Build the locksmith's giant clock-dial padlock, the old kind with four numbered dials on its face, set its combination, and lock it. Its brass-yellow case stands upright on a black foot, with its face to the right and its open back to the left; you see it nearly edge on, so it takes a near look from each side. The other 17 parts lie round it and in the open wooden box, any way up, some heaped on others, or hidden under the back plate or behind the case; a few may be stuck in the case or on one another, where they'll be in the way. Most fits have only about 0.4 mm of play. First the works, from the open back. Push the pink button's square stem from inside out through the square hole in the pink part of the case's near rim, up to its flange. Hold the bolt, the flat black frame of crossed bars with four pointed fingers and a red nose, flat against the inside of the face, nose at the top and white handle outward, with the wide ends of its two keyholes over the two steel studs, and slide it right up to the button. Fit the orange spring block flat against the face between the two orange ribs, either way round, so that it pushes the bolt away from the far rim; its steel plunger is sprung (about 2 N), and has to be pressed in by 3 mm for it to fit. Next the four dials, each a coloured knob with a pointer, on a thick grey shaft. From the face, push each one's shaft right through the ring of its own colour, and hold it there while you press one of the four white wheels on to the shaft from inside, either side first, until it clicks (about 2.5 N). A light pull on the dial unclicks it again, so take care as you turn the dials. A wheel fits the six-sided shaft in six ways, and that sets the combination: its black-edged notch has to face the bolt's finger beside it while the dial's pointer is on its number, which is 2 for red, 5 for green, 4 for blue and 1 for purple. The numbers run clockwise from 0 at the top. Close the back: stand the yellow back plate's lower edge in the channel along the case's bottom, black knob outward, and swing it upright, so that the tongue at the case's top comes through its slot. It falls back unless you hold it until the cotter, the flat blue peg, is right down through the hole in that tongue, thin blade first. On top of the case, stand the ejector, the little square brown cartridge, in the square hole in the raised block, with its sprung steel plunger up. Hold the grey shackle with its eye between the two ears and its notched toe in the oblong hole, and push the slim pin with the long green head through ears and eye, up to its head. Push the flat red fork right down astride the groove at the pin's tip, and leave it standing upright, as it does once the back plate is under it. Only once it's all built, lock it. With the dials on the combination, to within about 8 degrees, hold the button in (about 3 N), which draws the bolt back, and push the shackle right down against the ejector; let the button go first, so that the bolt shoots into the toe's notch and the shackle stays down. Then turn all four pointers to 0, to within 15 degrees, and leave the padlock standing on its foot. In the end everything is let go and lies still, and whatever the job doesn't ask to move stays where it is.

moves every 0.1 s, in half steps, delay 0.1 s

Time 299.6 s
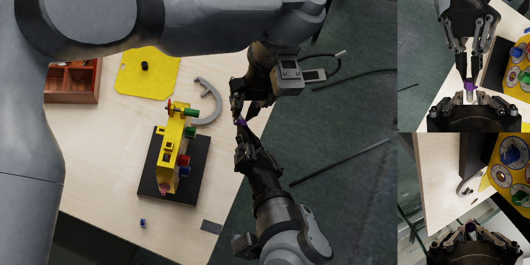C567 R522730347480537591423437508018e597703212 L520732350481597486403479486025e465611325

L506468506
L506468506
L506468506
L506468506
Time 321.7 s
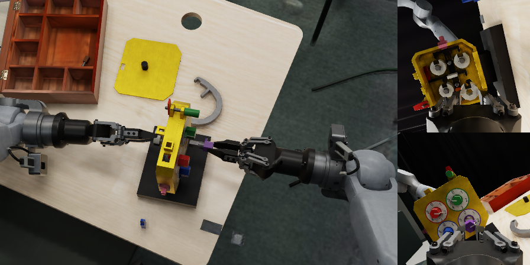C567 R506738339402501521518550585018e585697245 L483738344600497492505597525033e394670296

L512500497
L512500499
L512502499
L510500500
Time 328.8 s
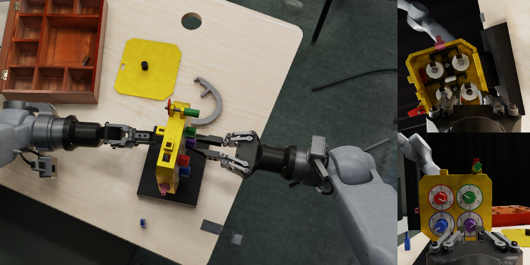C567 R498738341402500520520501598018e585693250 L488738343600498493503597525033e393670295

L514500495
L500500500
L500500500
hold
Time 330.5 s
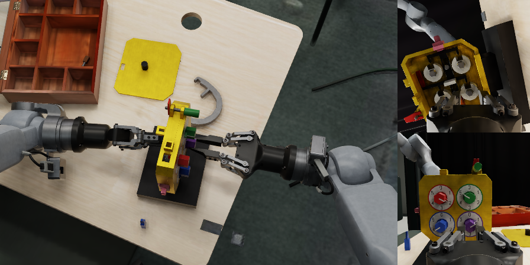C567 R498738341402500520520501598018e585693250 L492738342600498493503597525033e393670295

L506500498
L506500498
L506500498
L506500498
L506500498
L506500498
L506500498
L506500498
L500500500
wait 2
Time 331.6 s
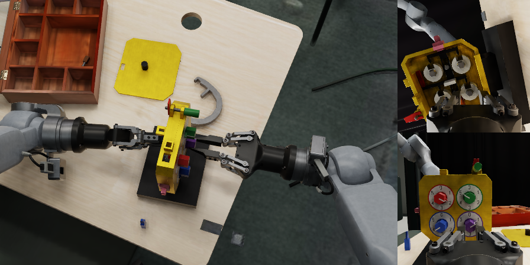C567 R498738341402500520520501598018e585693250 L492738342600498493503597525033e393671294

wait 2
L500500500500500500514
L500500500500500500507
L500500500500500500505
hold
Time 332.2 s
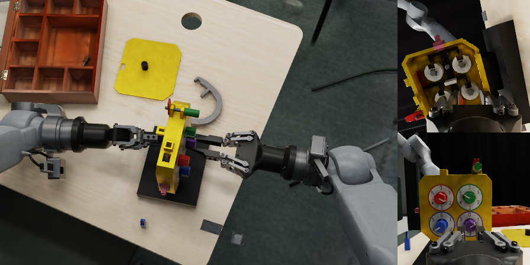C567 R498738341402500520520501598018e585693250 L492737342600498493504597525038e393671294

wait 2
L498502500
L494502500
L490502500
L486500501
L486500503
L486500503
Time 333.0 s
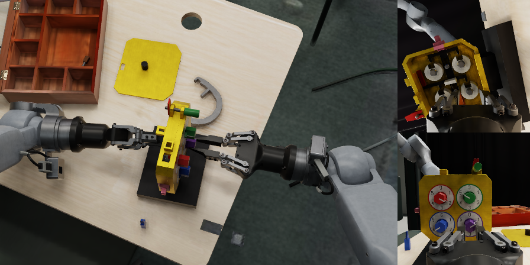C567 R498738341402500520520501598018e585693250 L491737342600498493504597525038e393671294

L490500500
L494498500
L496498500500500500484
L496498500500500500484
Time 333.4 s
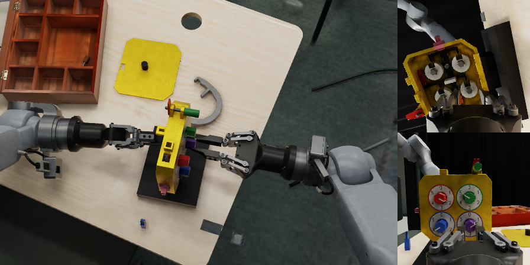C567 R498738341402500520520501598018e585693250 L490738343600498493503597525036e393671294

L496498500500500500489
L496498498
L496498498
hold
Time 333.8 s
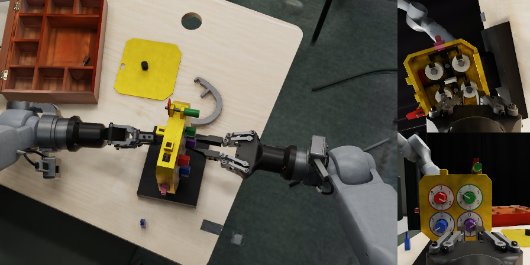C567 R498738341402500520520501598018e585693250 L490738343600498493503597525024e393671294

hold
L502500500
L506500498
R498500498 L508498498
R496500500 L510498498e500510492
R498500500 L506498500e500512492
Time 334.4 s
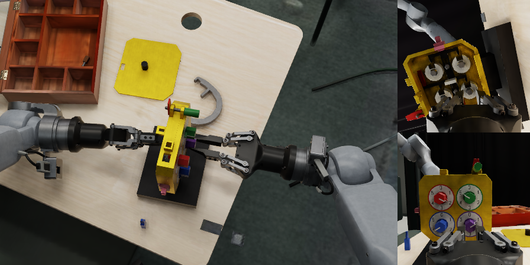C567 R498738341402500520520501598018e585693250 L490738342600499493503597525024e393671294

R498500500 L504498500
L504498500
L504498500
L504498500
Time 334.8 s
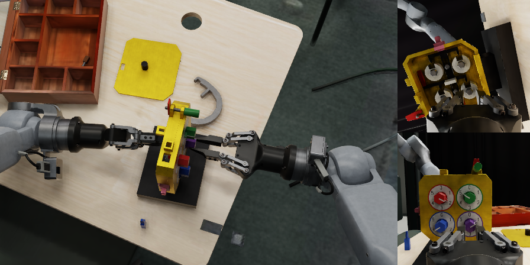C567 R498738341402500520520501598018e585693250 L490738342600499493503597525024e392671293

L504498500
L504498500
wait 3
R498500498500500500514 L494498502
R498500498500500500514 L484498505
R498498500500500500512 L478498507
R502502498 L480500507
L486496509
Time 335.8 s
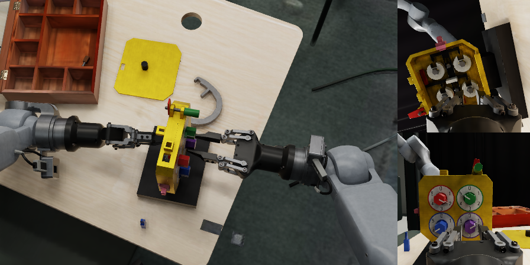C567 R497738341402500520520501598030e585693250 L489737343600498493504597525024e392671293

L488490511
R504502500 L491488512
R504502500 L494488510502498502500
L498488510e490496490
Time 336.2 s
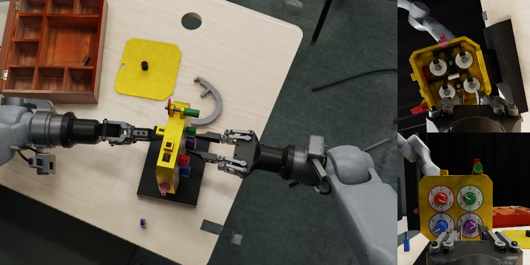C567 R497738341402500520520501598030e585693250 L487736344600499493503597525024e391670292

L500486508e490498490
L500488508502496500500
L500492506
L500492504
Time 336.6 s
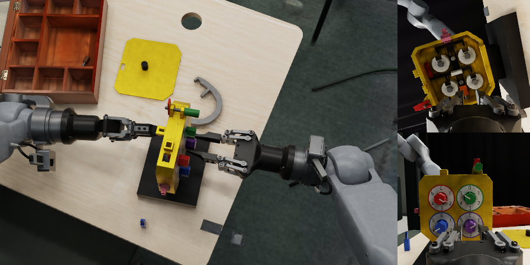C567 R497738341402500520520501598030e585693250 L488734346600499495502597526024e390670292

L502490506
L500490508500498502500
L500488508
L498492504
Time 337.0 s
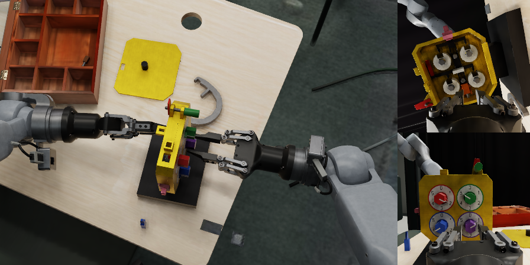C567 R497738341402500520520501598031e585693250 L488732346600500495501597526024e389669291

Re506492504 L502494504500498500483
Re506492504 L506494504500498500483
L506494502502500500489
L506496502
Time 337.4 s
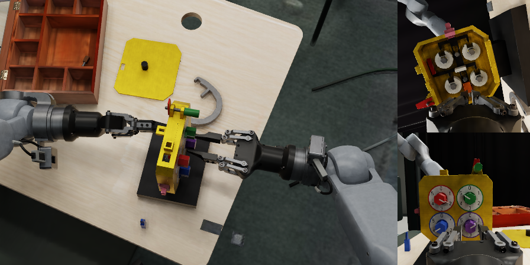C567 R497738341402500520520501598031e585692251 L489731347600500496501597526006e389668291

L504496504
L502496502
hold
hold
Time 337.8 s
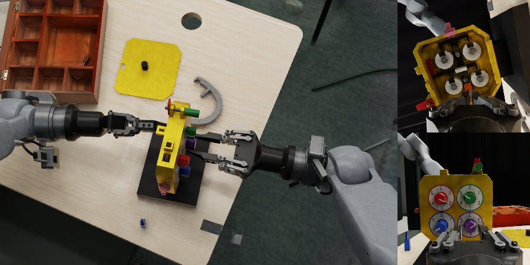C567 R497738341402500520520501598031e585692251 L490731346600500496501597526004e389668291

L498498504
L498498504
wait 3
L502500502
L506500500
L510500498
L508500498
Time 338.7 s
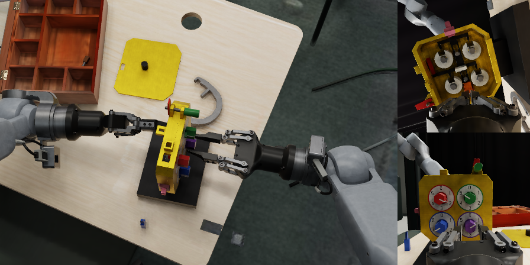C567 R497738341402500520520501598031e585692251 L491731347600501496501596526004e389668291

L506500498
L508500498
L508498498
L510498498
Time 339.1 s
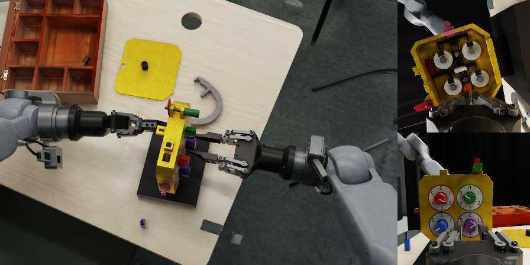C567 R497738341402500520520501598031e585692251 L492731347600500496501596526004e389668291

L510498498
L510498498
L508498496500498498500
L500500500500500500500
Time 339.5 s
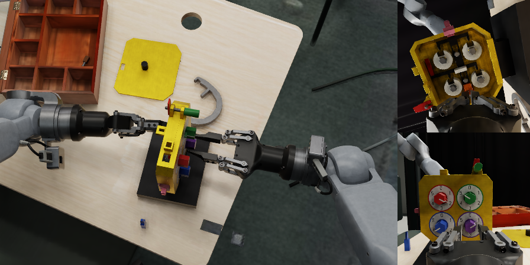C567 R497738341402500520520501598031e585692251 L493731347600501497500596527004e389668291

L500500500
hold
hold
hold
